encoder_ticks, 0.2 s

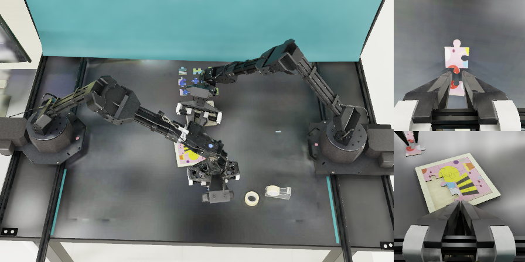R joints -28 49 -6 -117 -83 45, 41 10 15, -89 21 -41, 23 97 1, 0. L joints -16 47 -26 1 69 65, -140 -56 13, 1 1 -100, -16 99 0, 13. Camera -773 -23 1254, 56 1 -83, 3 -100 0
1728,2611,1974,718,1098,2560,0,1868,2579,1757,2056,2839,2788,13

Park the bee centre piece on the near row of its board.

1725,2616,1979,707,1108,2564,0,1869,2573,1755,2056,2842,2789,19
